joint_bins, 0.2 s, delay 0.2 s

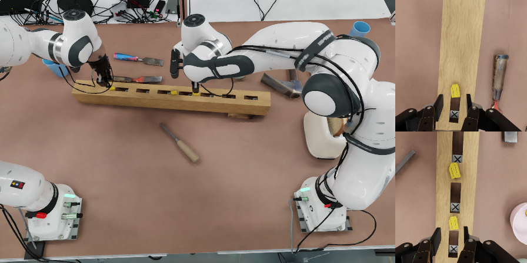R joints 43 29 5 -99 -2 126 -39, 450 -42 150, 0 -1 -100, 100 -4 0, 39. L joints -16 10 -6 -131 1 140 -110, 495 342 140, -1 0 -100, 100 -3 -1, 40. Camera -200 -24 1073, 43 -2 -90, -3 -100 1

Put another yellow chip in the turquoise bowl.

128 130 128 128 127 129 125 111 128 130 128 127 128 131 126 114
